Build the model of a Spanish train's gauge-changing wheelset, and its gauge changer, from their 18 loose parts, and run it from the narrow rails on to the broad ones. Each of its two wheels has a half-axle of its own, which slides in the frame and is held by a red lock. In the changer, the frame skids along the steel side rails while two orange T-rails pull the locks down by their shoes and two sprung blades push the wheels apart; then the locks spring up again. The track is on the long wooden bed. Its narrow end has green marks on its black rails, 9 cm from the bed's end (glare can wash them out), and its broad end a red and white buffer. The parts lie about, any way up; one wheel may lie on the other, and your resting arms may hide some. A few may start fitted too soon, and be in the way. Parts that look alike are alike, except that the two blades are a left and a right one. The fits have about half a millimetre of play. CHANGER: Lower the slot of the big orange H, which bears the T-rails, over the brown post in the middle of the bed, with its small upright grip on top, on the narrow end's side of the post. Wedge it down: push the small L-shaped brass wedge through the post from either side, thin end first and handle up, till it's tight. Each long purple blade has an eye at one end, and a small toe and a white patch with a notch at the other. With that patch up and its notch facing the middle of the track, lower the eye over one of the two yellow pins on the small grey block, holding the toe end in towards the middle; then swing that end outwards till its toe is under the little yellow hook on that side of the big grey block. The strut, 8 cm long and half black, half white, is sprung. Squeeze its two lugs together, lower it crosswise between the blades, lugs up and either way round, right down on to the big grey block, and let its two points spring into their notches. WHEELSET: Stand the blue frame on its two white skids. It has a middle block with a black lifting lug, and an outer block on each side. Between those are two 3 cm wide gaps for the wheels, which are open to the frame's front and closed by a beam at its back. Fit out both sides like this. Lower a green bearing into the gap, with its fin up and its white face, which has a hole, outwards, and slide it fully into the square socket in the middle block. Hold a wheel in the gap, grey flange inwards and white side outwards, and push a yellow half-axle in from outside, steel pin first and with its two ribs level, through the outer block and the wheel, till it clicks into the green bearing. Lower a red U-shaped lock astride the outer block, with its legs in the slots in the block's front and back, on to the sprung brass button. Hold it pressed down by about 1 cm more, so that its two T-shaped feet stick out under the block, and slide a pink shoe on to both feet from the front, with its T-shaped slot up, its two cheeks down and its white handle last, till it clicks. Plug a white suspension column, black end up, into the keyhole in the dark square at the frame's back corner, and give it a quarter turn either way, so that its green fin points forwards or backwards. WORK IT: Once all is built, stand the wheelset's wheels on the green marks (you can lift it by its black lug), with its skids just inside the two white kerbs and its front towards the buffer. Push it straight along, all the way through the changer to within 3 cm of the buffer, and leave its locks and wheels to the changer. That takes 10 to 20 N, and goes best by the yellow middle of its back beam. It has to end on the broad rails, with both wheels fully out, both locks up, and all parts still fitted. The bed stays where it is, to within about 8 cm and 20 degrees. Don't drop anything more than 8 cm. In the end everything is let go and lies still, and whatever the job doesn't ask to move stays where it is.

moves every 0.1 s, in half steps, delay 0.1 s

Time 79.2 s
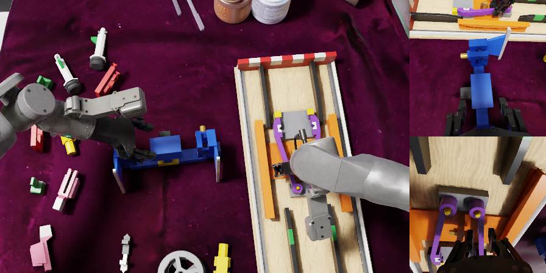C571 R544765323493597524404500473024e607663267 L475747330571571501512489401052e392665266

L518526495
L516522497
L514518497
L512516497
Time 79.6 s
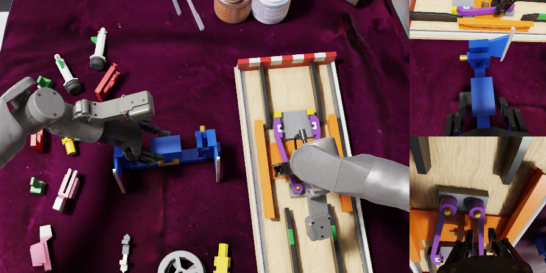C571 R544765323493597524404500473024e607663267 L478751330571571501512489401052e394667268

L510514497
L510514499
L510512499
L510512497
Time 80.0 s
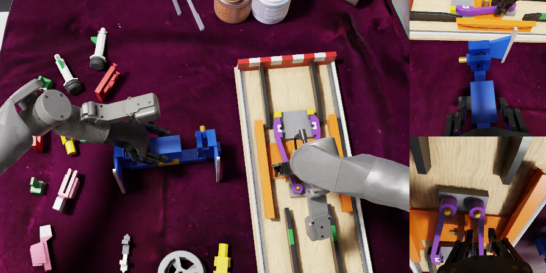C571 R544765323493597524404500473024e607663267 L481753330571571501512489401052e395668269

L506510498
L502506498
hold
hold
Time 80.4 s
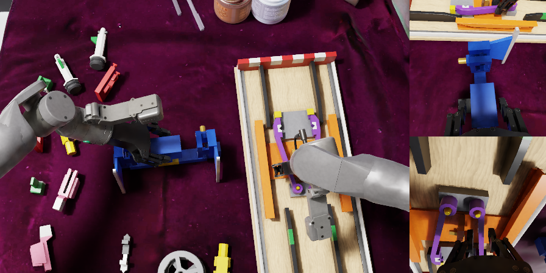C571 R544765323493597524404500473024e607663267 L481755329571571501512489401052e396668270

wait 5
L500500500500500500460
L500500500500500500460
L500500500500500500460
L500500500500500500464
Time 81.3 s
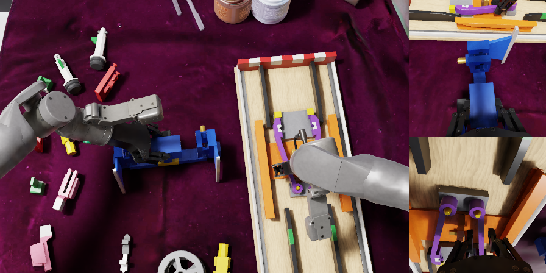C571 R544765323493597524404500473024e607663267 L481755329571571501512489401037e396669270

L500500500500500500464
L500500500500500500464
R502478494 L500472500
R503454488500498500500 L500444500
R483448479504484504500 L502446504518500499490
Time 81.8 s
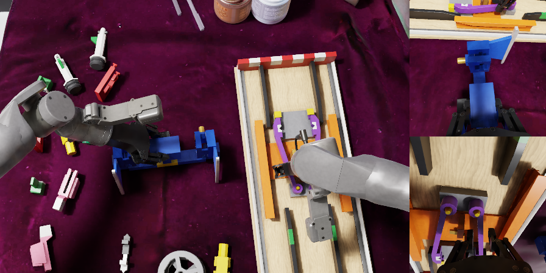C571 R545763322493597523404500473024e607662267 L481753329570572500513488402037e395668269

R460454472506470506500 L507460510534500502490
R446472463504466506500 L506474500538502504490
R440484464504466506500 L508474500538502502490
R462494476502480504500 L508482498522500501490
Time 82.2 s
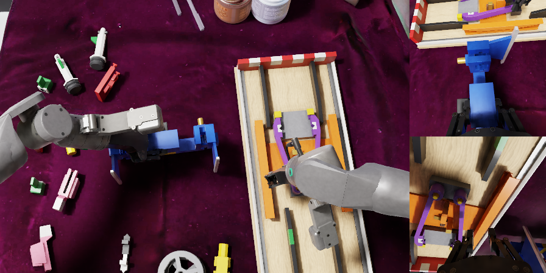C571 R536755316485596525411498455024e610659265 L481747330568572517513511401037e389664263

R460498474502480504500 L508484500522500501490
R446498469504470506500 L506482504532500504490
R460498474502478504500e496514502 L504484500522500501490e487508479
R462500474502480502500e494516504 L508486500522502501490e489512481
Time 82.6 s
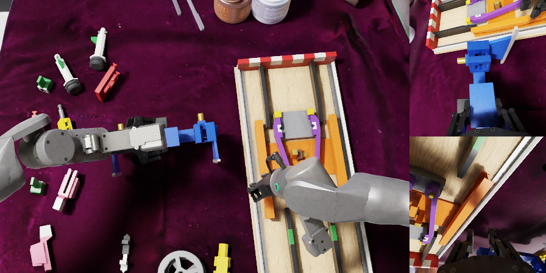C571 R527754311477594524420496440024e609659266 L481745330566569530513529405037e386664259

R446498469504472506500 L509484509532500504490
R458500475502480504500 L510484505522500501490
R465500478502482502500 L510490501522502501490
R454500471502474504500 L509494509534500504490
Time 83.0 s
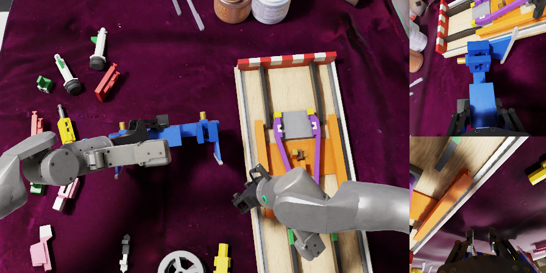C571 R519754307472593523430496429024e607661267 L482744331564565541512545411037e385666256

R466500476500482504500 L508494503522500501490
R491502491 L510498499520502501490
L509496511534500504490
L510500507538500504490
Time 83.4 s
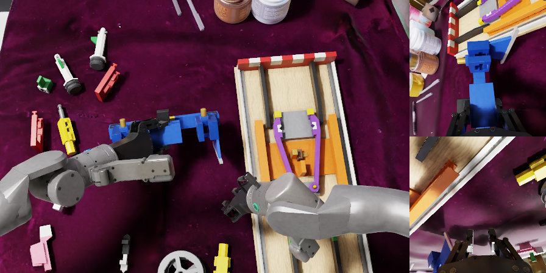C571 R514753303468592521437495423024e605661269 L482744333562557554510562423037e384668255

L514504501536500504490
L510504503536500504490
L510504503536500504490e510536501
L506506506538500504490e514540501
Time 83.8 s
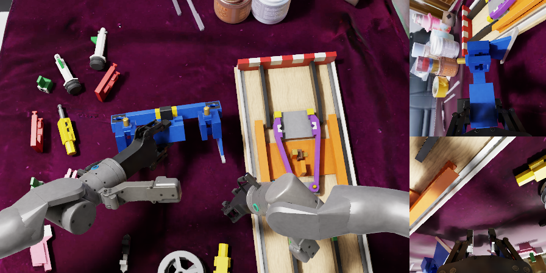C571 R514754303468592520437495422024e605662269 L484745334560542568508581442037e386673256

L506506506538500504490
L506506506538498504490
L504508504536498506490
L504508502536500506490
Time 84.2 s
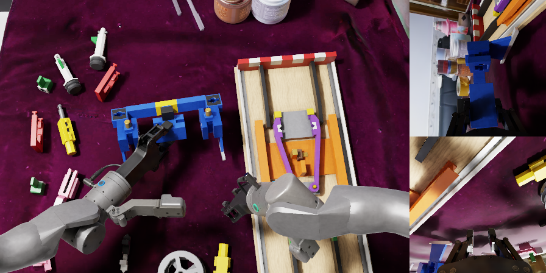C571 R514754303468592520437495422024e605662269 L484747335558524577505594467037e390681257

L502506504538500504490
L502510502526500502490
L502514502512500501490
L502508504506500500490
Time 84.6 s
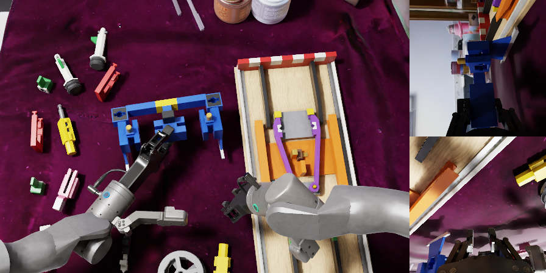C571 R514754303468592520437495422024e605662269 L484751335558510581502599486037e395688259

L502504504506500500490
L504502504508500500490e506516494
L504502504508500500490e508518494
L502500504
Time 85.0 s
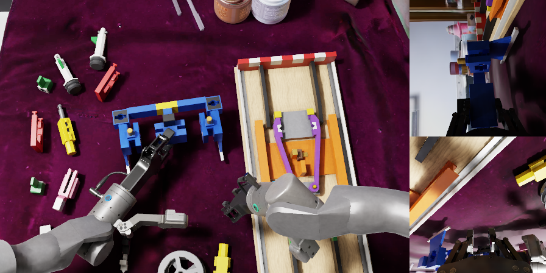C571 R514754303468592520437495422024e605662269 L484754335558509581501599489037e396690259

L502494504
L502492504
L502492504
L502492504
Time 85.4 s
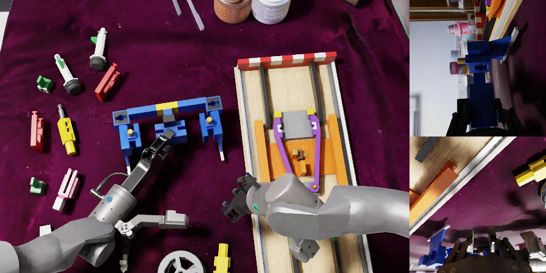C571 R514754303468592520437495422024e605662269 L484755335557507581501600490037e397692258

L502492504
L502492504
L502494502
L500496502
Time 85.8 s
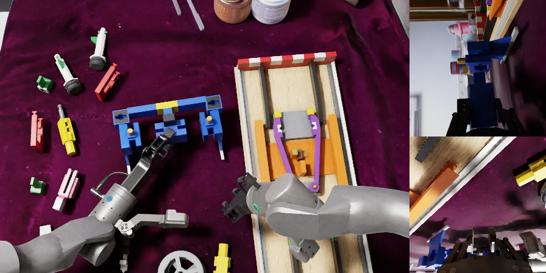C571 R514754303468592520437495422024e605662269 L484754335557507582501600491037e397692258

L500496502
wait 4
L500502500
L500508500
L500512500
L500514498
L500510498
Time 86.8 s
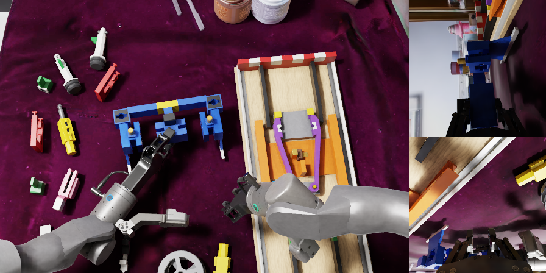C571 R514754303468592520437495422024e605662269 L485755336558506582501600491037e398692259

L500506498
L500506498
L498506498
L498506498
L500506498
L500506498
L500506498
L498506498
L498506498
L498506498
L498506498
L498504498
L498504498
L500504498
L500504498
L498504498
L498504498
L500504498
L500504498
L500504498
L498504498
L498504498
L500504498
L500504498
R500500500500500500540 L500506496500500500522
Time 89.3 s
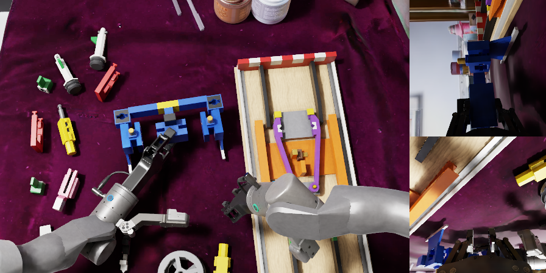C571 R514754303468592520437495422024e605662269 L485755336558506581502600492037e398693259

R500500500500500500540 L500506494500500500522
R500500500500500500527 L501508490498500500519
R500500500500500500508 L501508486498500502505
L484504465498502504500
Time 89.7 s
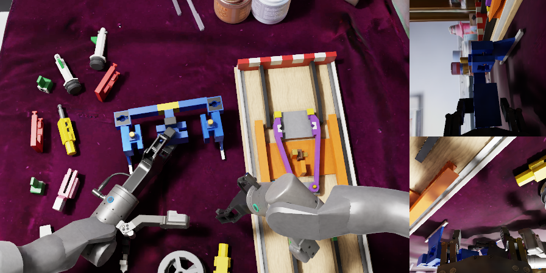C571 R514754303468592520437495422062e605662269 L485755335558505582502600492057e398693258

L467500446498504506500
L465478452495508516500
L478452465494512524500
L487446485497510520500
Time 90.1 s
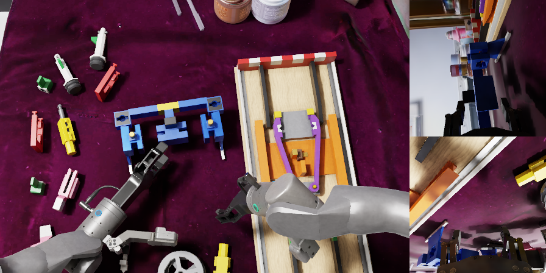C571 R514754303468592520437495422063e605662269 L481752326561512578493599491057e391686254

L492446495497510520500
L496438496494514524500
L494440500497510520500
R473500488502490502500 L483448509499510518500e472456462
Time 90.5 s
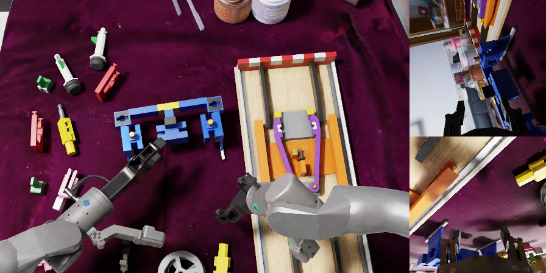C571 R514754303468592520437495422063e605662269 L479741325565524573476597489057e383673250

R446500473504480504500 L473458514495512522500e473458456
R436502464502476504500 L463452524497508522500
R436502464502476504500 L462462526499510520500
R434502466502476504500 L454476529499510520500
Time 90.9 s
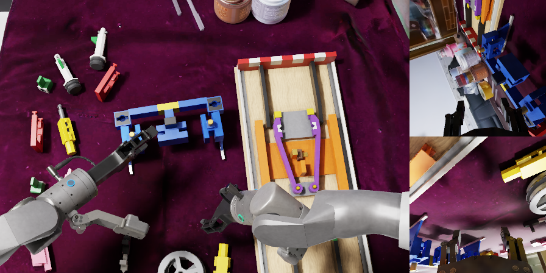C571 R504754298464591518448496415063e601663272 L475732327566536566461591490057e378664243

R434502466502476504500 L446484533497508522500
R457502479502486502500 L461488524499506514500
R457502479502486502500 L461492524499506514500
R444502473502480504500 L453502525497510520500
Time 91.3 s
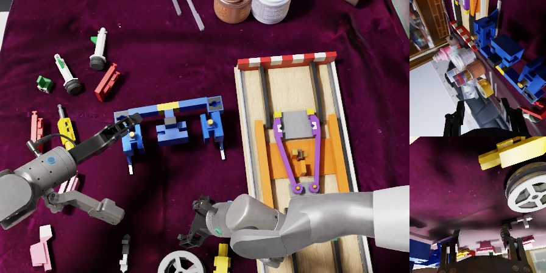C571 R493754292459590514461497408063e593665277 L467729332566545560449586492057e377660239

R434502466502476506500e457518519 L444498536499508522500
R459502479502486504500e473514510 L461498524499504514500
R456502477500486502500 L461498524497506514500
R442502476502480504500 L454504527495510518500
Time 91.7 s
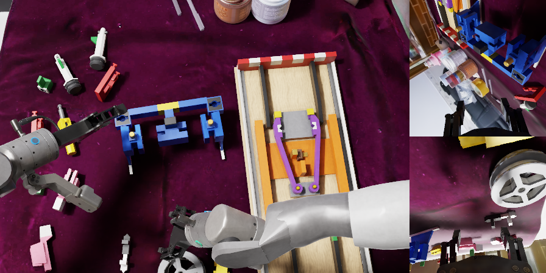C571 R482754286455589510474498404063e586667280 L459729337564554555439579494057e376659239

R432502468504476504500 L444500538499508522500
R459502481502486502500 L463500524499504514500
R463508482502488502500 L459500525497508516500
R453518483502484502500 L444504532496512524500
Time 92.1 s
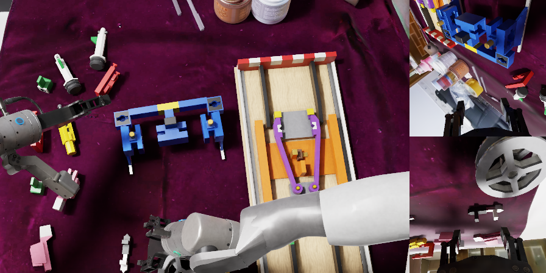C571 R472755281452588506487499401063e577668283 L450729342560562550429570497057e377658241

R455516481500486502500 L444498536499508522500
R480508493 L446498535497510520500
R496502500 L438504536496512524500
L446498535499508522500e512506527
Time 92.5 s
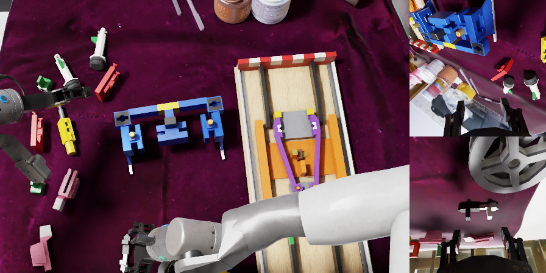C571 R466757279451587503494500400063e571669284 L440730348553573543418558503057e379657247

L448500533497510522500e514508529
L440506536496512524500
L448504533497508520500
Re504510498 L448504533497508520500
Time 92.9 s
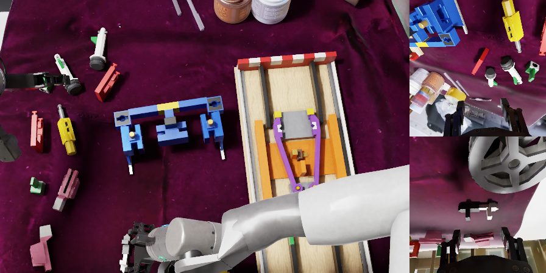C571 R466757279451587503494500400063e571669284 L429730355543582538410543510057e382657254

Re506510496 L440510534496512524500
L448508529495510520500
L452522527495510522500
L446536529496512526500
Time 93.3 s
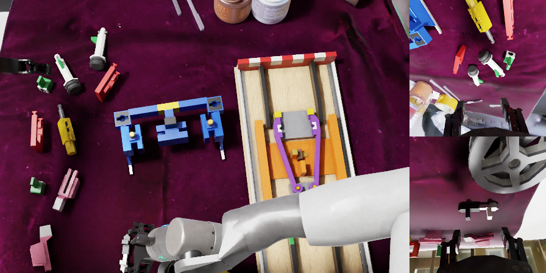C571 R465757279451587503494500400063e572670283 L418732361533589532406529517057e387656262

L457534523495508520500
L475544512497508520500
L486554505497510522500e526496526
L494556498495510520500e526496526
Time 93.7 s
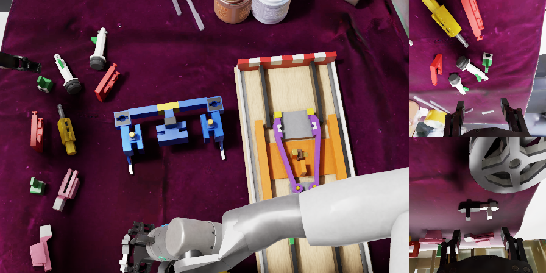C571 R465757279451587503494500400063e572670283 L412739365522593529404515524057e393656269

L490538499497506516500
L492530500499504510500
L494530498499504508500
L496528498497502508500
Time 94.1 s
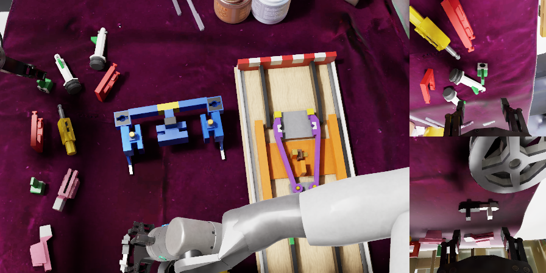C571 R465757279451587503494500400063e572670283 L412746365514595526404507529057e397656273

L494524498499502508500
L494520498498502506500
L496520498498502506500
L496518500
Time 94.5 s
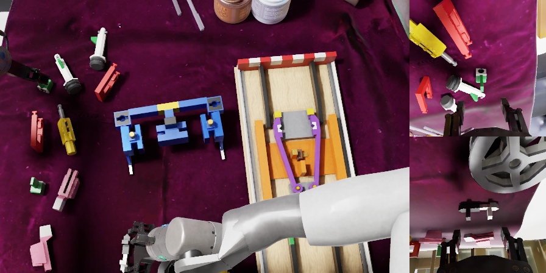C571 R465757279451587503494500400063e572670283 L412750365511596525405503530057e399657274

L494518498498502506500
L494516498e511494509
L496510498e508492505
L492502499
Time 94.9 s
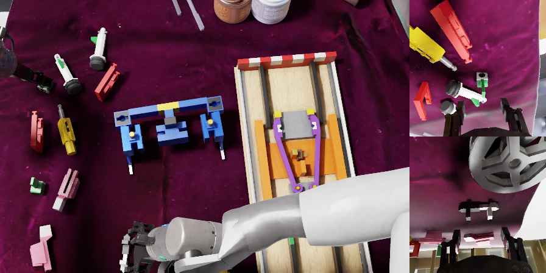C571 R465757279451587503494500400063e572670283 L412753365509597524405501532057e401658276

L494500498
L494502498
L496502498
L496502498
L496502498
L496502498
L496502498
L496502498
hold
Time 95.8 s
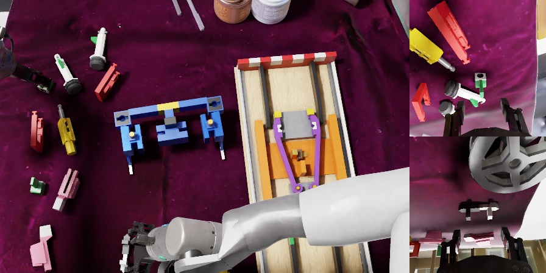C571 R465757279451587503494500400063e572670283 L411753365508597524405500531057e401657276

hold
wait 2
R490516501
R484526501
R484528497
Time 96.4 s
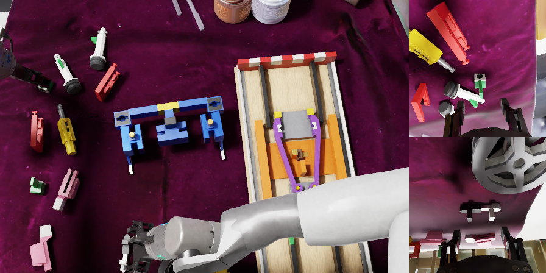C571 R464759279451587503493500400063e571671283 L411753365508597524405500531057e401657276

R488524499
R490520499
R492516499
R492514497
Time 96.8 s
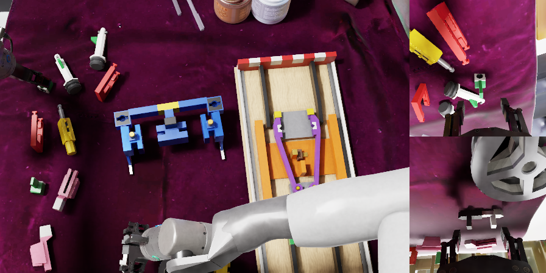C571 R462763280451587503493500400063e568674283 L411753365508597524405500531057e401657276

R492512499e498520494
R492512499e498522492
R492512497
R496508498
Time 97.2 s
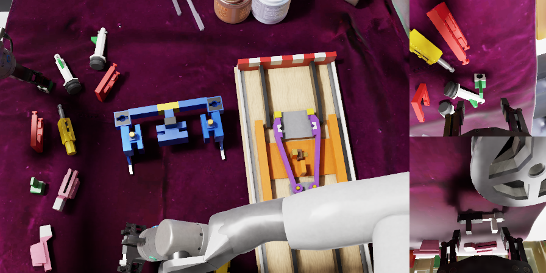C571 R461765280451587503494500400063e567677282 L411753365508597524405500531057e401657276

R496502498
R498500498
hold
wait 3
R500500498500500502460
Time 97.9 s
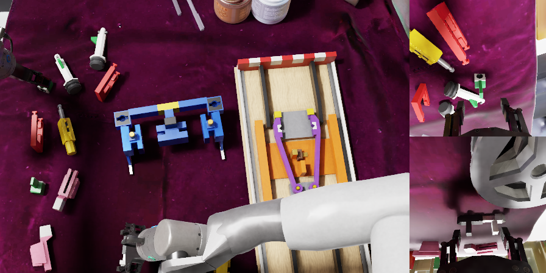C571 R460766280451587503493500400063e566678282 L411753365508597524405500531057e401657276

R500500498500500502460
R500502498500500500460
R500500498500500500468
R500500500500500500471
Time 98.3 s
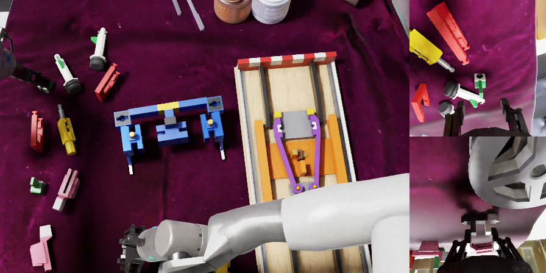C571 R460766279451587503493500400030e566678282 L411753365508597524405500531057e401657276

R500500500500500500471
R500500500500500500471
R504474504500504500490
R506446506500506500490
R525448522502514500490
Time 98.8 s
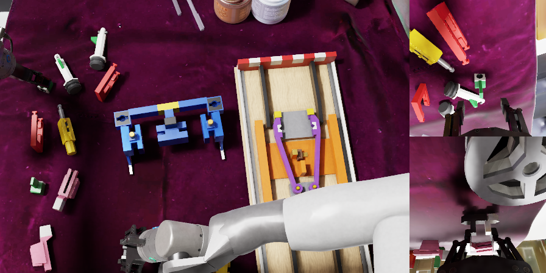C571 R461763279451587503492499400030e568677282 L411753365508597524405500531057e401657276

R545464539502522500490
R553478539500524500490
R551482539500524502490
R557488541500526500490
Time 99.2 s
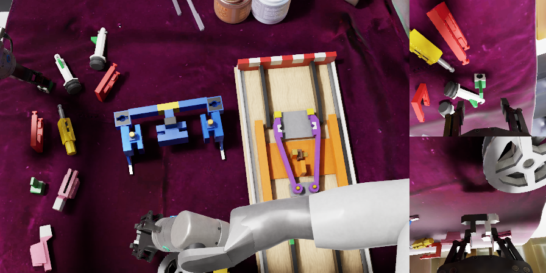C571 R469757286452587511477500403030e577675281 L411753365508597524405500531057e401657276

R555490541500524500490
R553492539500524500490
R557492543500526500490
R555492539500524500490
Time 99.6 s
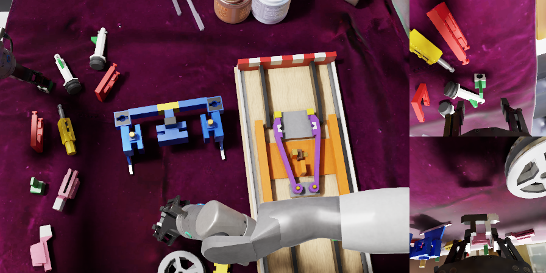C571 R481755295455587520460500408030e587675277 L411753365508597524405500531057e401657276

R555492541500524502490 Le504490504
R557492541500526502490 Le506490504
R557494541500526500490
R555492539500524500490
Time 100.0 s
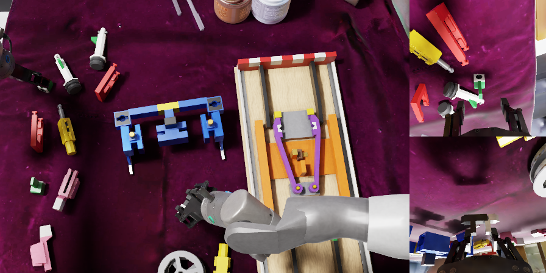C571 R493754303459587527444500417030e595674273 L411753365508597524405500531057e402656276

R557492543500524500490
R555492541500524500490e531506476
R555492543500526500490e527508476
R559494542500526500490
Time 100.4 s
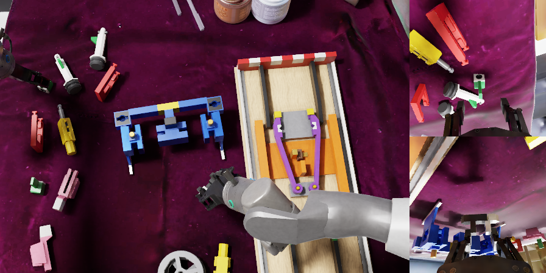C571 R504752311465587534431500428030e601674269 L411753365508597524405500531057e402656276

R557494543500524500490
R557494543500526500490
R559494544502528500490
R557494543502526500490
